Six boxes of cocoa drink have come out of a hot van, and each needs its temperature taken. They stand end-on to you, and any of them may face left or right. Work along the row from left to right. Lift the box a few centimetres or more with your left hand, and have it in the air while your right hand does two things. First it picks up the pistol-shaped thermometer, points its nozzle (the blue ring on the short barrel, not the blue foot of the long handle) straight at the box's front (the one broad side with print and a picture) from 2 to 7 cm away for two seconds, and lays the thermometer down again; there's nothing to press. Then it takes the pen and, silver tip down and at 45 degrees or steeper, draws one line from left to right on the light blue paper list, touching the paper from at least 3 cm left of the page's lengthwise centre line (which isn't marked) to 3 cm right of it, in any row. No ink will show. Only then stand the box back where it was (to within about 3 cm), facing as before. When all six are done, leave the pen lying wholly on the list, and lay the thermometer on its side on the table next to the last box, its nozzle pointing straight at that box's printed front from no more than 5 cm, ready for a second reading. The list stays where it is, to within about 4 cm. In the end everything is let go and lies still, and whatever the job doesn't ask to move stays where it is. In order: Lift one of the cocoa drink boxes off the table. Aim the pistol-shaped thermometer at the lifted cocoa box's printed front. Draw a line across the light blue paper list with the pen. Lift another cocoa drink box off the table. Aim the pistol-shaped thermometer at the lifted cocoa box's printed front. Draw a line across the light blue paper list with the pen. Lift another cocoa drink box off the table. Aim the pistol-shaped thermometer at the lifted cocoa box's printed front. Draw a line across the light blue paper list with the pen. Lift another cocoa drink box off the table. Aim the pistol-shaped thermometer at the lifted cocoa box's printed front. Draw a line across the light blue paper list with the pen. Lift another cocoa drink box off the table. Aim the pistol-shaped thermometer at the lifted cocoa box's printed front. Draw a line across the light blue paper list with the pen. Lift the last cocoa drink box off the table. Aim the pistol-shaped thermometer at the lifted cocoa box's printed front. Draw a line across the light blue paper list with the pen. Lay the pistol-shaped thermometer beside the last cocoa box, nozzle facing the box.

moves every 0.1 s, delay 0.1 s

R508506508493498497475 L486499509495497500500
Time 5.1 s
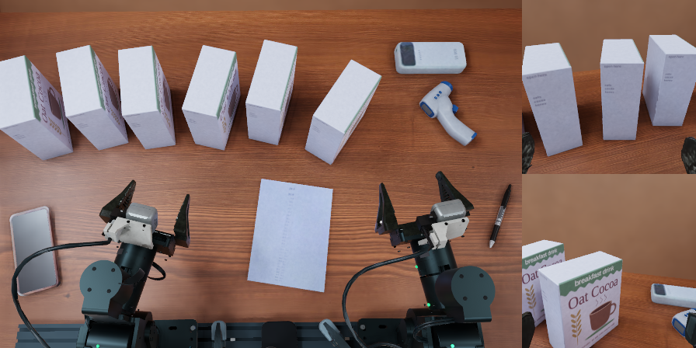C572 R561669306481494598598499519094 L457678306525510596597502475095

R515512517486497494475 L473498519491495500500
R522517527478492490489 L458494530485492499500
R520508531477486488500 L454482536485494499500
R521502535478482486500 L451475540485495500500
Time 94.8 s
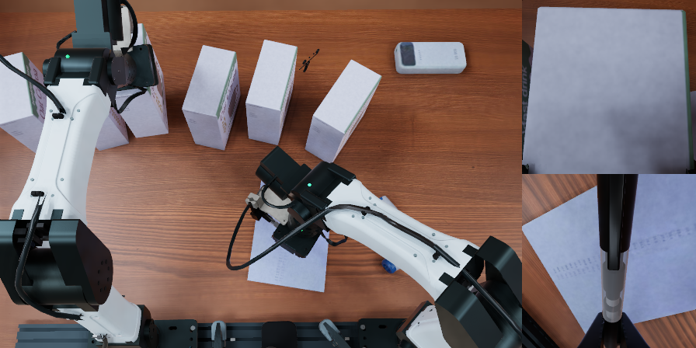C572 R515706287484598490552517583010 L440674361492584554599499516061

R486494491504467530491
R486493490504467531491
R485493490505467532491
R484492489505467533491
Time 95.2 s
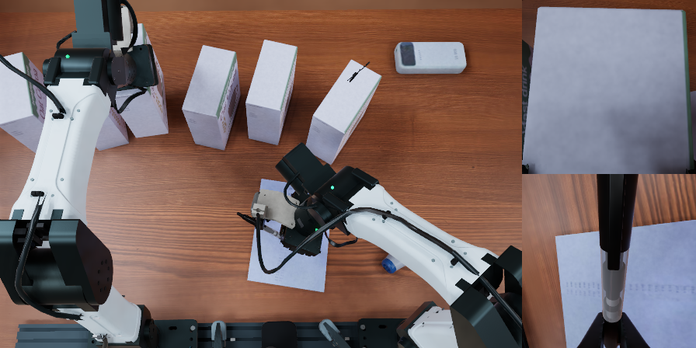C572 R510706287459590485520525595010 L440674361492584554599499516061

R484491488506467534491
R484492488506467534491
R484495488505467534491
R484499488504467533491
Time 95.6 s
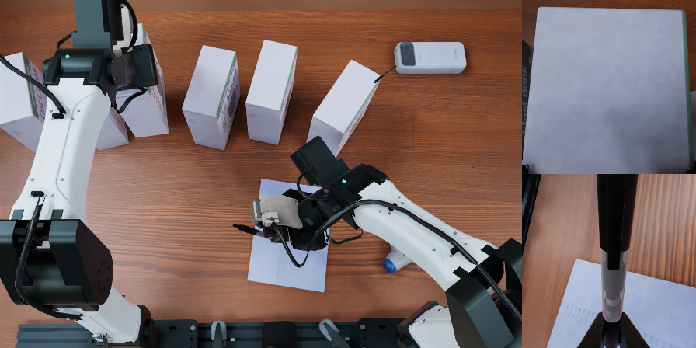C572 R504704286439575475485520597010 L440674361492584554599499516061

R483499491505468535491
R483506499506476530491
R483512508508483525491
R489507507506490517491
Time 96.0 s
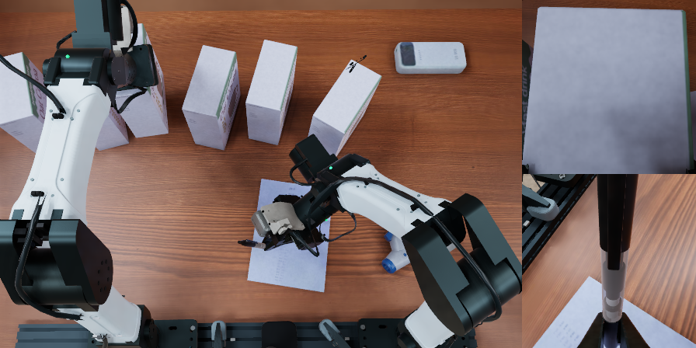C572 R500709283431558456455513588010 L440674361492584554599499516061

R493499506505495511491
R495492506504498509491
R496492506504499507491
R497493505503499506491
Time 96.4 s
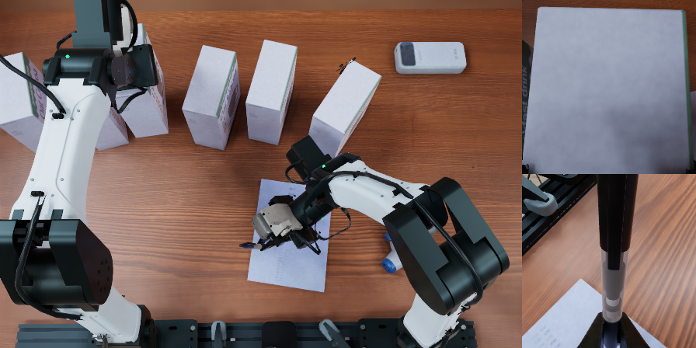C572 R498711283430554453449508586010 L440674361492584554599499516061

R497493505503499505491
R498493505502500505491
R498494505502500505491
R498494505502500505491
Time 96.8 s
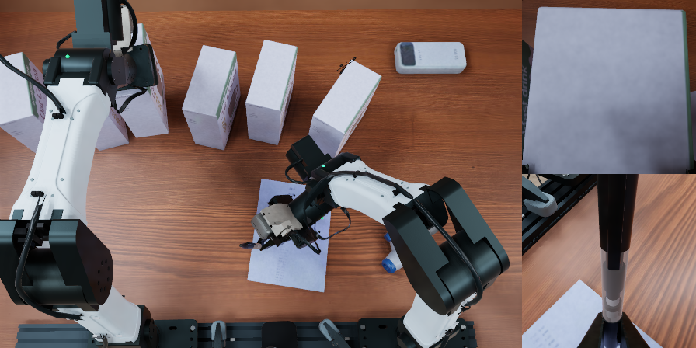C572 R498711284429553453448506585010 L440674361492584554599499516061

R498494505502500505491
R498494505502500504491
R498494505502500504491
R498494505502500504491
R498494505502500504491
R498494505502500504491
R499495504502500504491
R499496504502500504491
R499496503502500503491
R499496503502500503491
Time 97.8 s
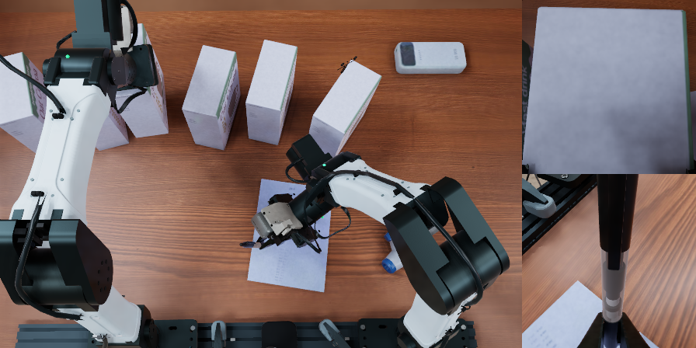C572 R498710284429553454448505585010 L440674361492584554599499516061

R499496503501500503491
R499496503501500503491
R499496503501500503491
R499496503501500503491
R499496503502500503491
R499497502
R499497502
R499497501
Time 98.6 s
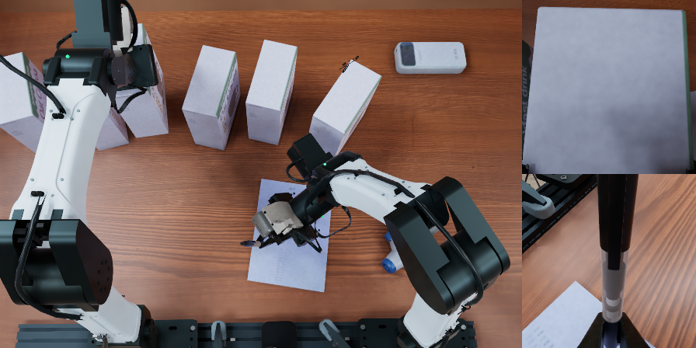C572 R498710284428552454448504585010 L440674361492584554599499516061

R499498501
R499498501
R500498501
R500498501
R500498501
R499498501
R499498501
R500498501
R500505500
R500513499500500501491
R502520497
R505527492495500498491
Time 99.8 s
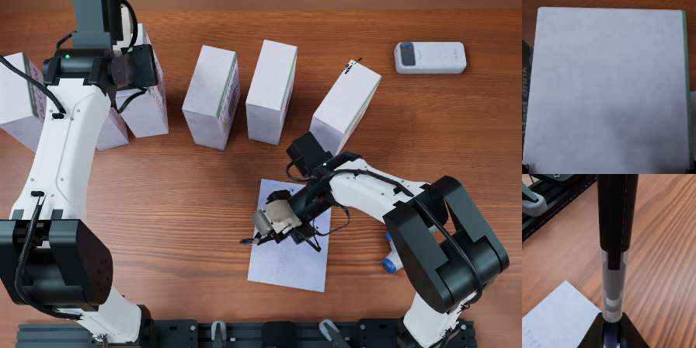C572 R496711286427552456448499585010 L440674361492584554599499516061

R507528489495500497491
R508529487495500497491
R518520486497503498491
R530520484499506497491
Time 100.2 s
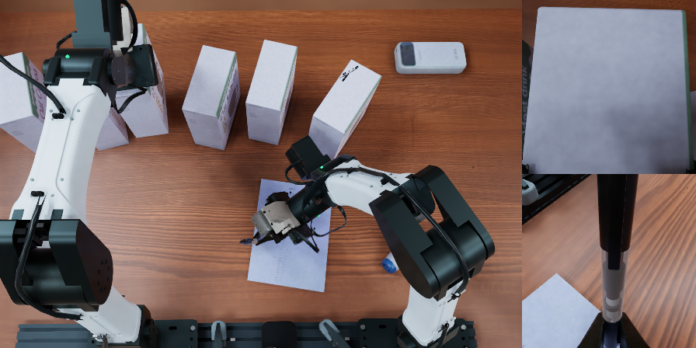C572 R496715287424548456449498586010 L440674361492584554599499516061

R540519482499509494491
R544519483500511491491
R544519485501513490491
R543519486501513489491
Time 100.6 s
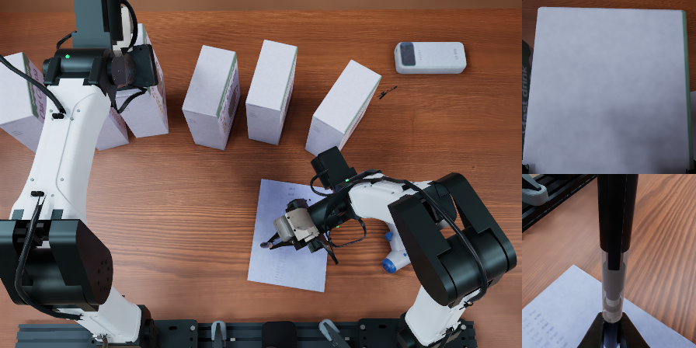C572 R504715285417542464457494590010 L440674361492584554599499516061

R543519487499515488491
R542519488498515488491
R542519489497517488491
R541519489496518488491
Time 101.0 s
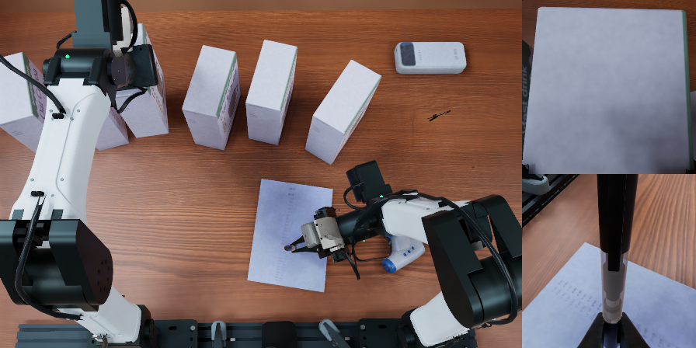C572 R515715283412542478473494596010 L440674361492584554599499516061

R538518489495517488491
R535518489493517488491
R525518489495511489491
R516518488495506489491
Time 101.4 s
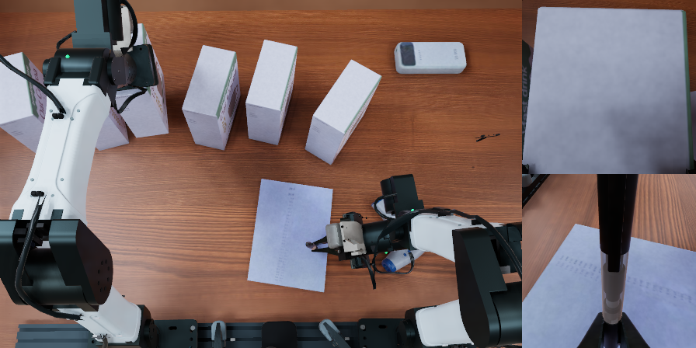C572 R524715284410543494491495599010 L440674361492584554599499516061

R511500489495502489491
R510483490495502489491
R505478499496507482491
R500476512498512477491
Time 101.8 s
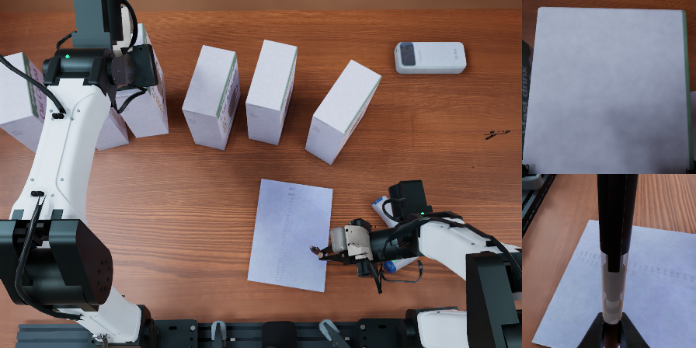C572 R527712281413549493494503600010 L440674361492584554599499516061

R497489509491519471491
R498501507484525468491
R501511506481530465491
R503513508482533463491
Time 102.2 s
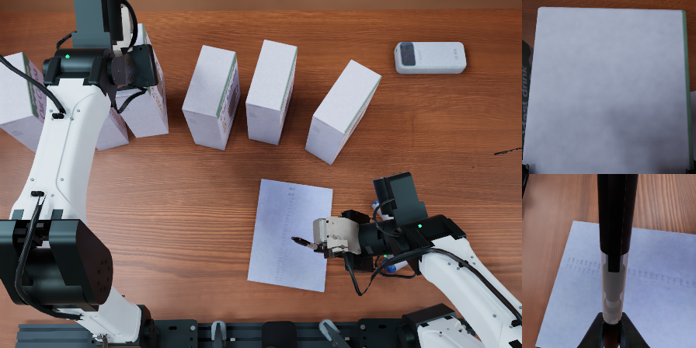C572 R524706282427569498504506600010 L440674361492584554599499516061

R504512510485534463491
R505511513487534463491
R505511513488533463491 L500513500
R504509513490532463491 L500526501
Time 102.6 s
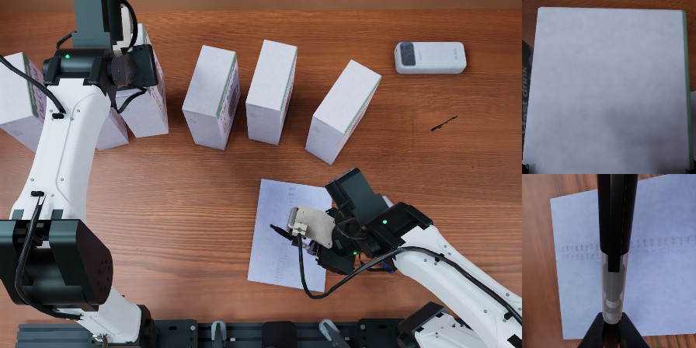C572 R523709282457590496532519593010 L440675361492583555599499516061

R502507513492531464491 L500534498
R502506513494530465491 L500534496
R501507512496528467491 L500527497
R500508511496525468491 L500522498
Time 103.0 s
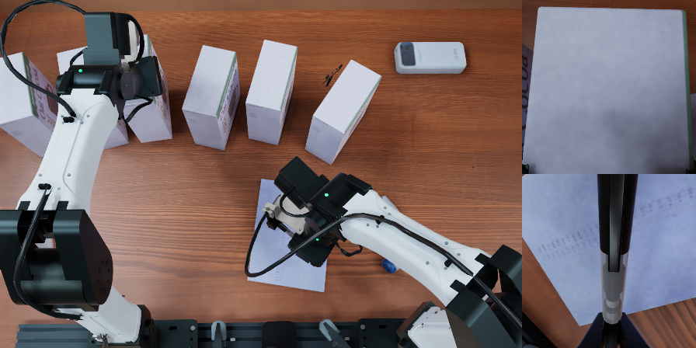C572 R522711283491599487560516578010 L440684361492583555599499516061

R500517510499519476491 L500519499
R501526509502514483491 L500519500
R504530505504509489491 L500516499
R503530505504505493491 L500513498
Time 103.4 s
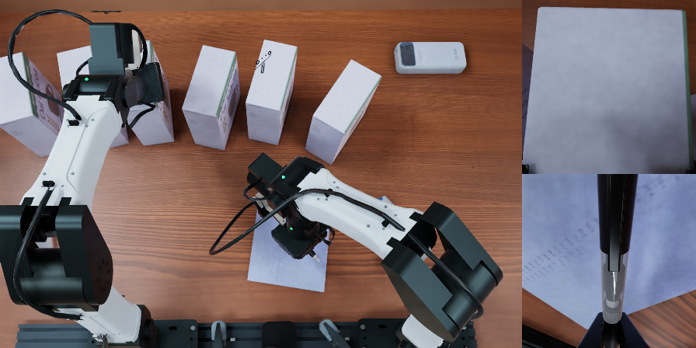C572 R521716284510597479575506565010 L440688361492582556599499516061

R506521501503502494491 L500510499
R511514496501501493491 L500509500
R512509495501500493491 L500509500
R512507495501500493491 L500509500
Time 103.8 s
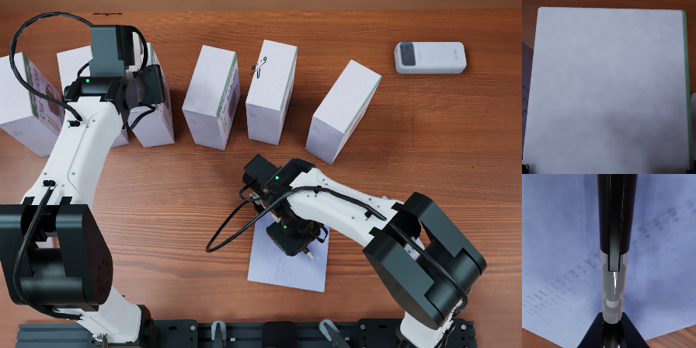C572 R520721286509598481577505563010 L440689361492583556599499516061

R512507495501500493491 L500509500
R511507496502500493491 L500509500
R511507496502500494491 L500509500
R511507496501500494491 L500508499
R511507495501500494491 L500506499
R511507495501500494491 L500505499
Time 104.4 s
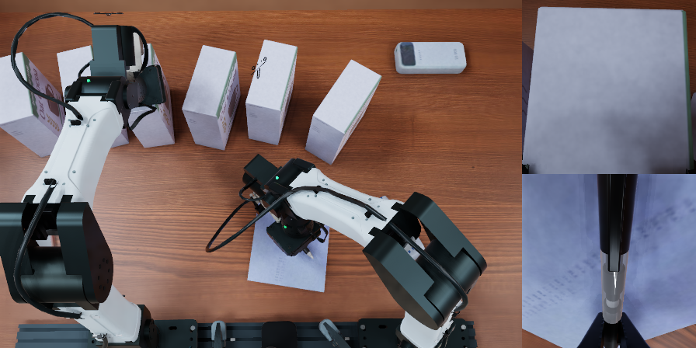C572 R520721287510598481578504563010 L440690361492583555599499516061

R511507495501500494491 L500505500
R511507495501500494491 L500505500
R511507495501500494491 L500505500
R509506496501499494491 L500505500
R505504498501499496491 L500505500
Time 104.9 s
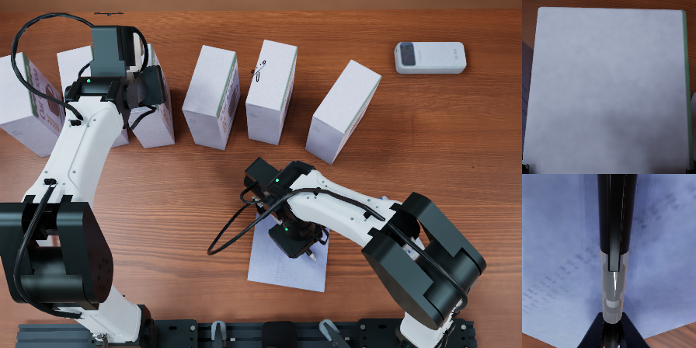C572 R521722285513597481578502563010 L440690361492583555599499516061

R503502500 L500505500
R502501500 L500504500
R502501500 L500503500
hold
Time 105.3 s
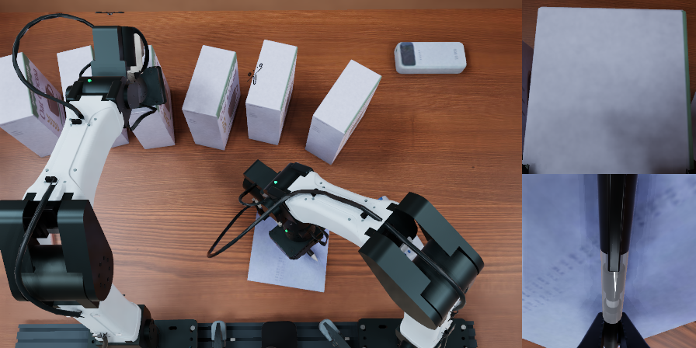C572 R522723285515597482577500563010 L440691361492583555599499516061

hold
hold
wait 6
R500500500500500500536 L500500500500500500534
R500500500500500500536 L500500500500500500534
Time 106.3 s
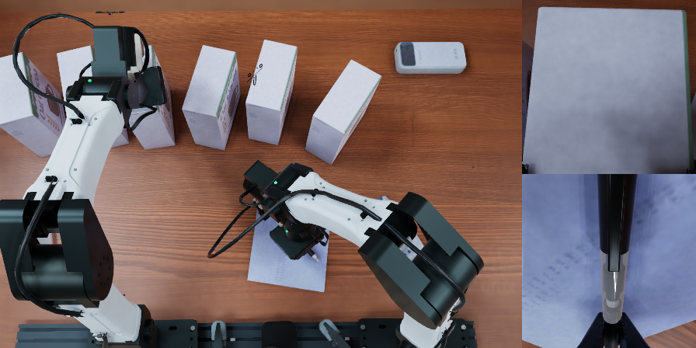C572 R523723285515597482577499563016 L440691361492583555599499516065

R500500500500500500522 L500500500500500500526
L500501498
R500485499 L500485495
R500469499 L501470492
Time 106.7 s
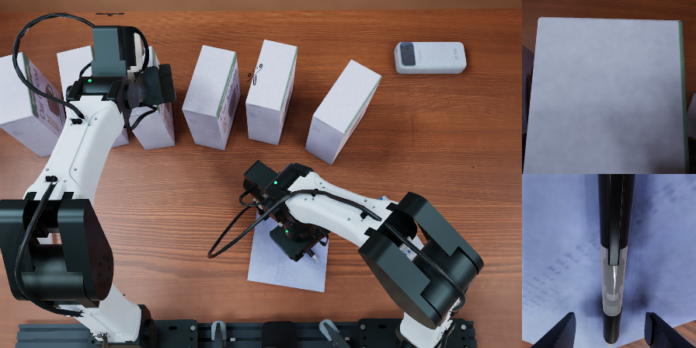C572 R523723285516597482577499563044 L440691361493583555599499515094

R498454502 L502449491
R489442511506501506500 L503428495505500500500
R497448517510502510525 L512430498507503500500
R510460518512504511525 L521443501508506500500
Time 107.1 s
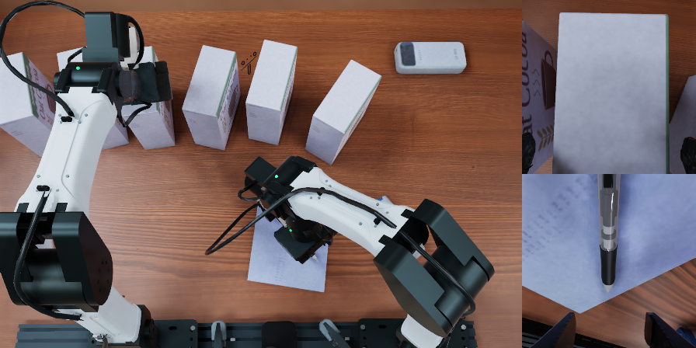C572 R525712283520596478577498563051 L440681357493586550599499515094

R533473519514507511512 L542473501503513500500
R554483519516509510500 L563494502499520500500
R565488520517509510500 L576505503497525500500
R567489520518508510500 L578513504495527500500
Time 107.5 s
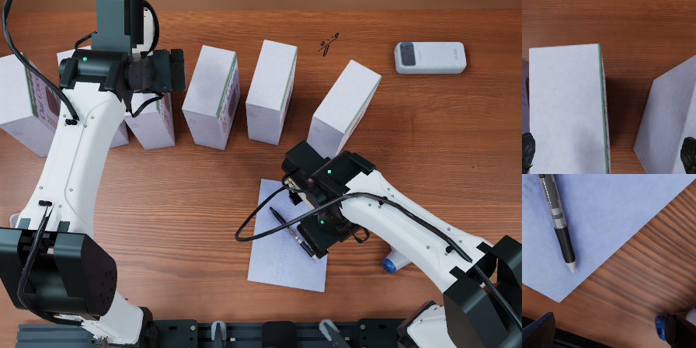C572 R537705288507599491585499553069 L453672358499584554600499502094

R566489519518506510500 L567519502494524500500
R564490518517505509500 L556518500494520500500
R551491514514501508500 L534509499496513500500
R538492510511498507500 L519502500498507500500
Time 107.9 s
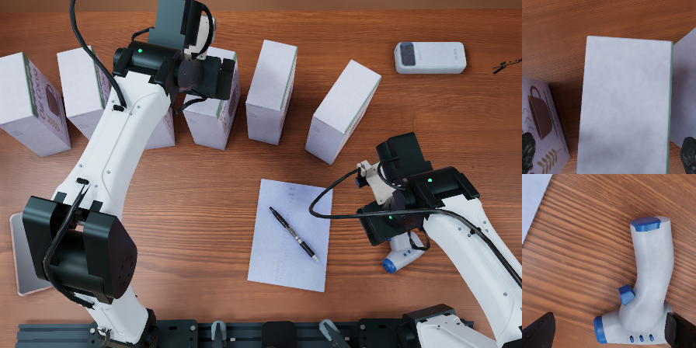C572 R560704295498600510593498536069 L473679359511587548598499480094

R517494505508494506500 L505486502504502499500
R504494503505493504500 L499474505508499499500
R497494501504494503500 L499476504507500499500
R497494501503496503500 L501478501505500500500
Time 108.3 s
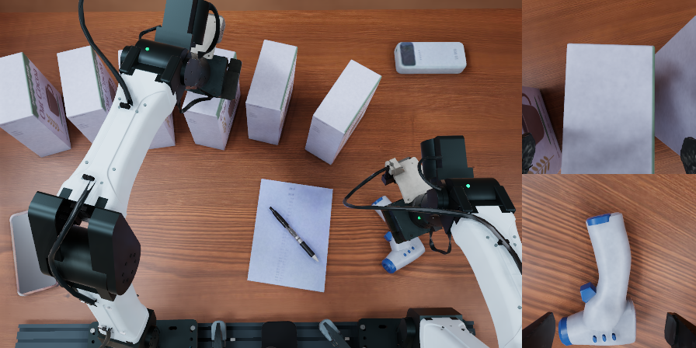C572 R568703296495599515593499537069 L475678360513587548597499477094

R497494501503497503500 L502479500505500500500
R498494501503498503500 L502480500505500499500
R498494501503498503500 L502481499505500499500
R498494502503498503500 L502481499504501499500
